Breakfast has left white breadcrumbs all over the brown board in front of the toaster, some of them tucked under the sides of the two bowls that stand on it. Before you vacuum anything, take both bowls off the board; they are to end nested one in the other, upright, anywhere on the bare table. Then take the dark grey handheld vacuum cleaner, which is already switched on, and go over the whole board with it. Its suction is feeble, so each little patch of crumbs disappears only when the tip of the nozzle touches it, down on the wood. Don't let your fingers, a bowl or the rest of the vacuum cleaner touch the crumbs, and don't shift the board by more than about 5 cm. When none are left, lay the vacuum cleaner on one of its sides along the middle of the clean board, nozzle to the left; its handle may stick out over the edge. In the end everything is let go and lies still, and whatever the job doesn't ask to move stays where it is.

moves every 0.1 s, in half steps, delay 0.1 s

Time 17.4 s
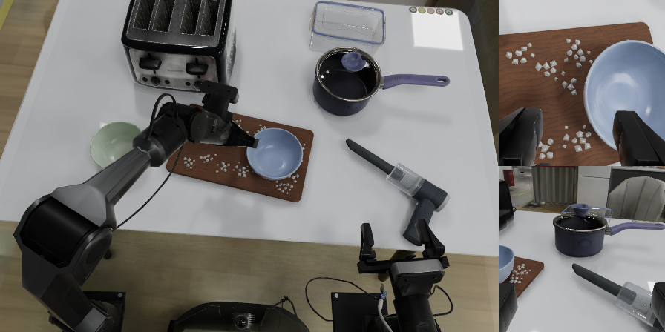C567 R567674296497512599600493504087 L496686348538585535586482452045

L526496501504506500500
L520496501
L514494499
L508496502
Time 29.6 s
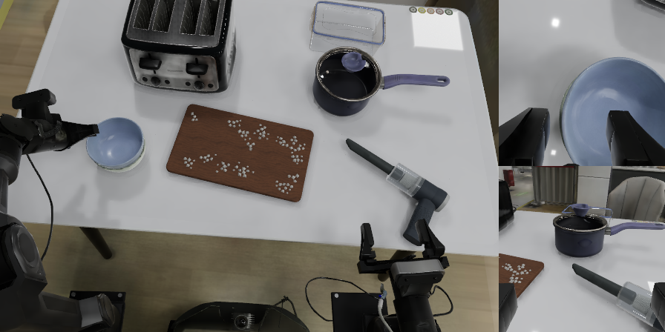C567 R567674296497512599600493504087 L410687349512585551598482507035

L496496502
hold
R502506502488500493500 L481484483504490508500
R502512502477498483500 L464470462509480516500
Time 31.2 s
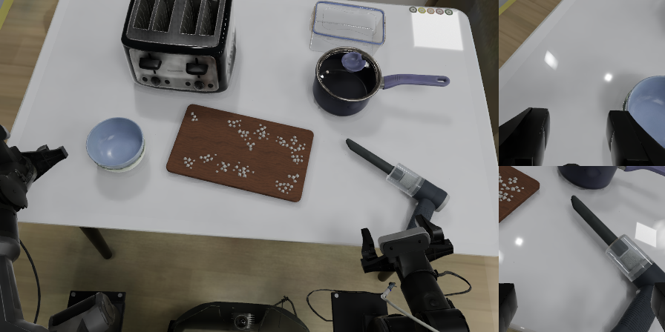C567 R570681296502559581592467521087 L396669327471569566591500541035

R517496513459488478500 L482502499504496510500
R515496515459484480500 L484506505502498508500
R517496517457484482500 L486508509500500508500
R519498523457484484500 L486506509500500506500
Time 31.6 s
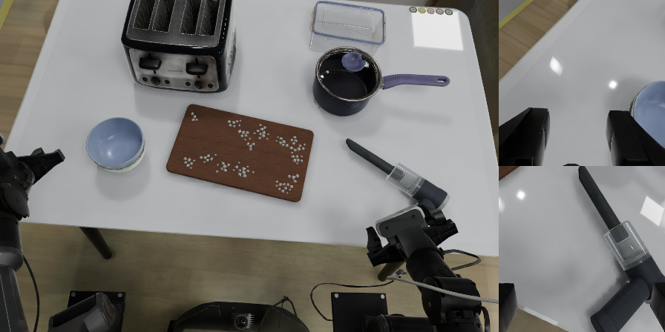C567 R573681299505575566585462537087 L395669326468568566590500543035

R521500525457482486500 L486506509500502506500
R526502533457482490500 L488508509
R530504537456480492500 L492508506
R536510544458476496500 L498508504
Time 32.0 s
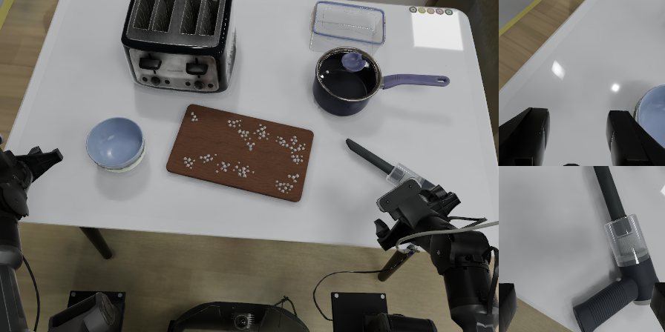C567 R577681305505588548577466554087 L393669327467567567591502542035

R540514548458476498500 L500504502
R530512533468480500500
R529512529474482503500
R534516530476484505500
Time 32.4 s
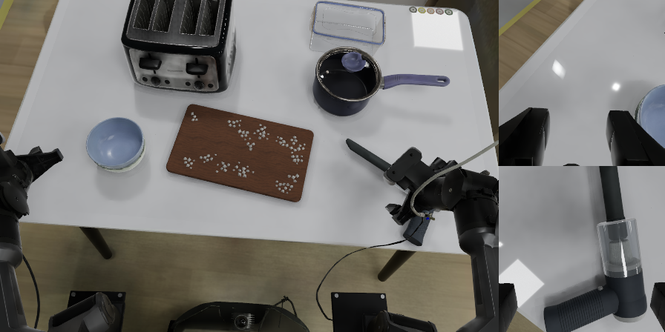C567 R584685315502595532570475567087 L393670327467567567591502542035

R538518532476482507500
R535516528478484507500
R529510519482488507500
R522504509486490507500
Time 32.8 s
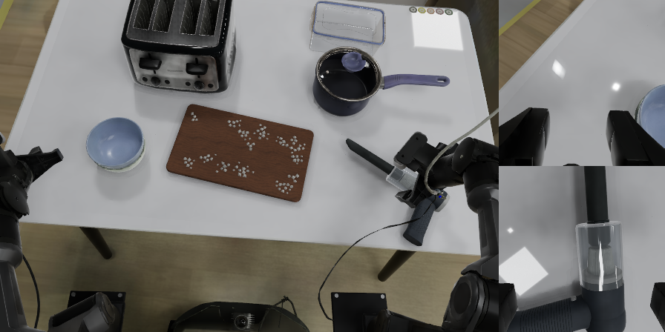C567 R592691324499597524564483575087 L393670327467567567591502542035

R514498501488492507500
R508492496490494508500
R502488490490494508500
R499484488492496508500
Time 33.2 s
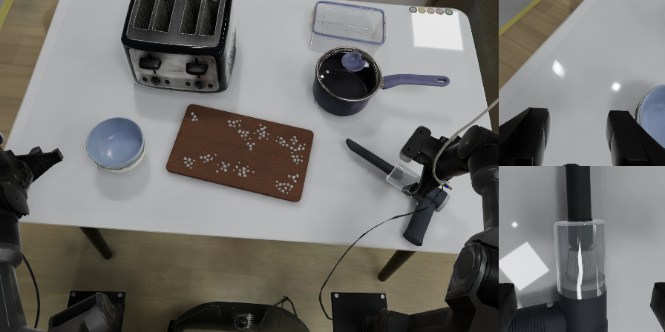C567 R597695328497598521561485578087 L393670327467567567591502542035

R497482486492496506500
R497482484492496506500
R497480484492496506500
R499480484492496506500
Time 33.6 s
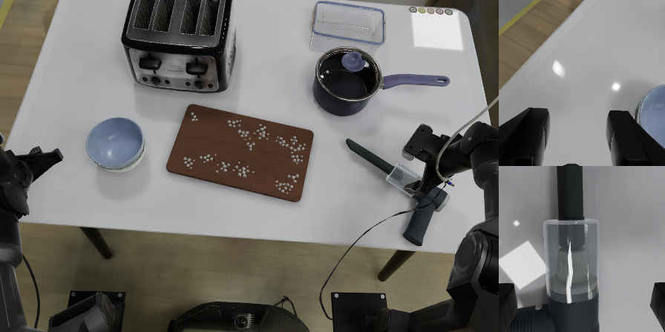C567 R599696329496598520560486579087 L393670327467567567591502542035

R495478482492498508500
R489474481494500508500
R487470477494500506500
R485470475494500506500
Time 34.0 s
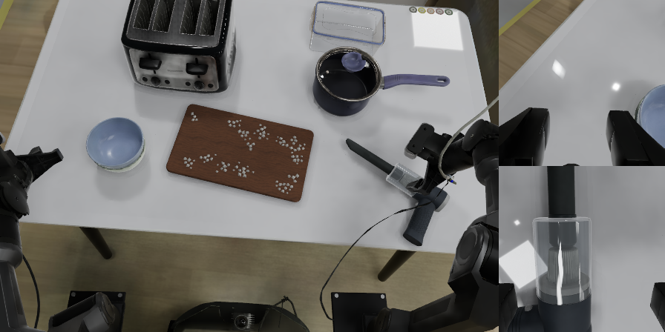C567 R600697331496598519559487579087 L393670327467567567591502542035

R485470475494500506500
R485468475494500506500
R487472479496500506500
R489478483
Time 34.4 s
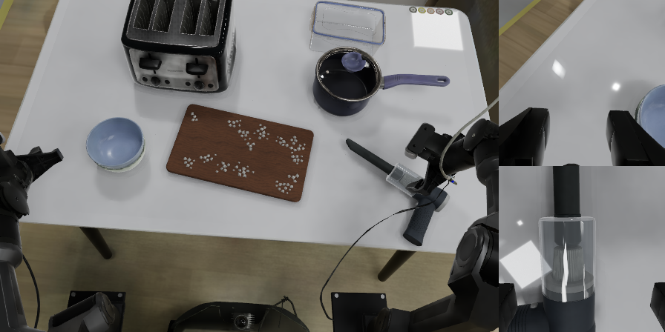C567 R599695329494598519560488579087 L393670327467567567591502542035

R491488486
R496496490
R498500496
hold
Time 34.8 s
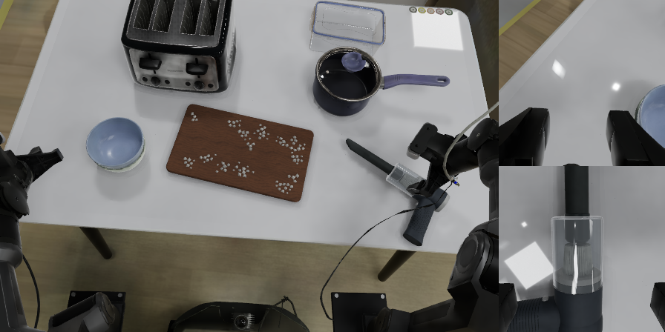C567 R598693328493598517560490580087 L393670327467567567591502542035

hold
hold
R502530498500500498492
R504554494500500498492
R504562494498500498495
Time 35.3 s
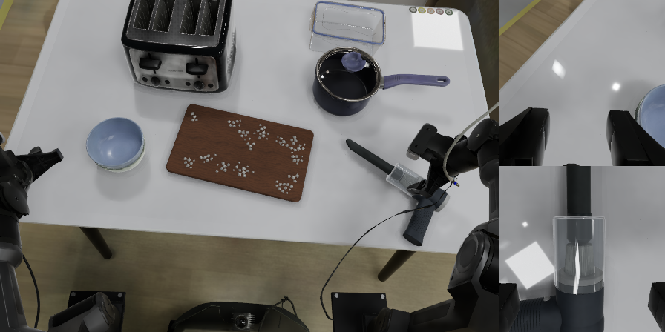C567 R598695327493598517560490580080 L393670327467567567591502542035

R504564498
R502560500
R500556502
R500546500
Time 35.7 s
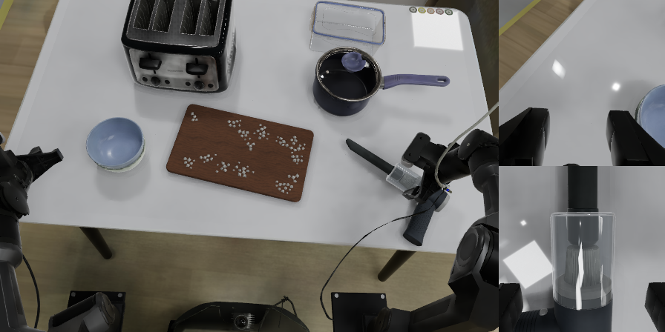C567 R599703327494598517560490580080 L393670327467567567591502542035

R498540500498500500491
R496536500498500502491
R496534500
R496534500
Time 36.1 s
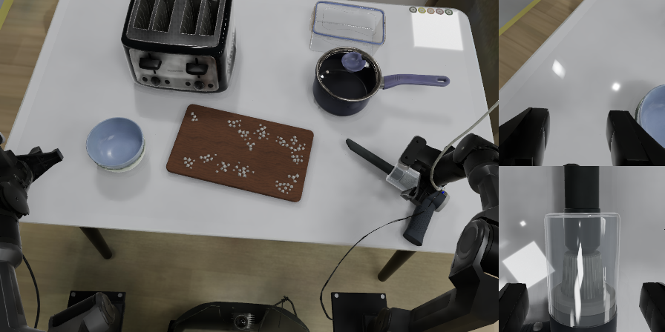C567 R599707328493598517560490579071 L393670327467567567591502542035

R496530498
R496528498
R496526498
R496524496
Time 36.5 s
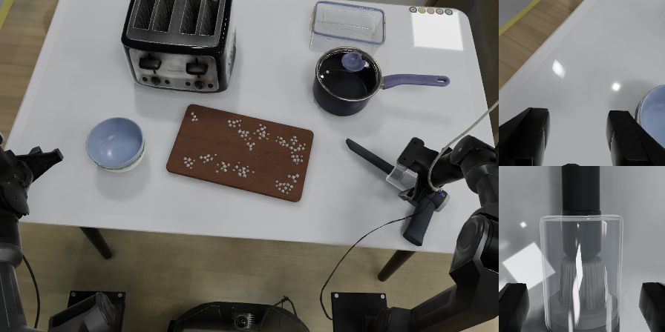C567 R599710328493598518560490579071 L393670327467567567591502542035

R494520496
R494516496
R494514496
R494514494
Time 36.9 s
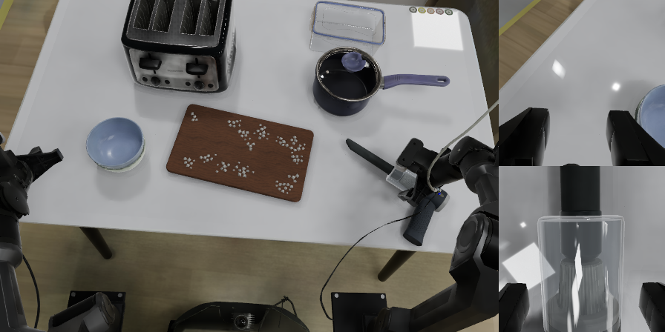C567 R599710328493598518560490579071 L393670327467567567591502542035

R494514496
R496512496
R498508498
R500504498
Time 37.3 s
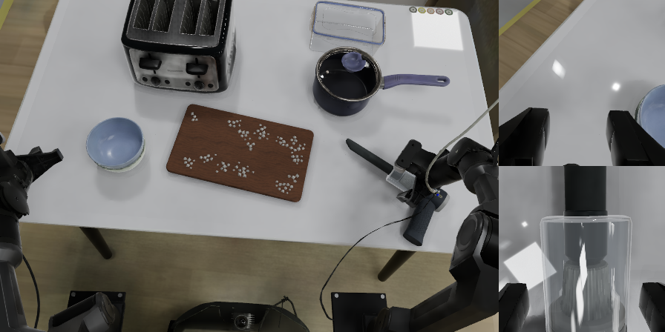C567 R598712328493598517560491579071 L393670327467567567591502542035

hold
hold
hold
R500498500500500498460
R500498500500500498460
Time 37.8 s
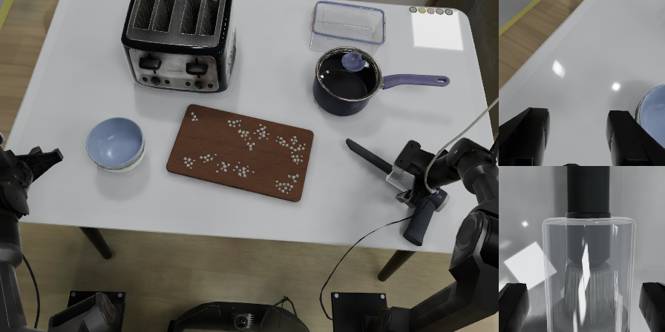C567 R598712328493598517560491580057 L393670327467567567591502542035

R500476500502498498460
R502452498502500500460
R502418498502500500460
R500382502504498498460
